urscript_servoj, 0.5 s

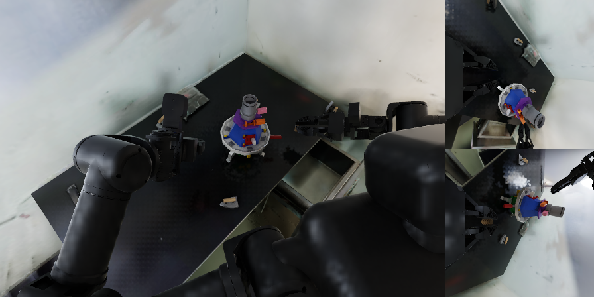R joints 85 -111 -61 -125 -56 -1 -1, 446 -61 96, 49 79 -36, 87 -42 28, 13. L joints 34 78 66 -128 123 73 25, 385 316 184, 58 -32 -75, -41 -91 7, 25. Camera -29 326 767, 54 -12 -83, -21 -98 1
servoj([1.4803, -1.9371, -1.0662, -2.1897, -0.9765, -0.0206, -0.0250]) # right
rq_move(221) # right
servoj([0.6014, 1.3672, 1.1455, -2.2341, 2.1526, 1.2775, 0.4402]) # left
rq_move(189) # left

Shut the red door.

servoj([1.3560, -1.9190, -1.0847, -2.2427, -0.8482, 0.1166, 0.0732]) # right
rq_move(255) # right
servoj([0.7390, 1.6053, 1.1177, -2.3867, 2.6679, 0.8605, 1.0596]) # left
rq_move(190) # left
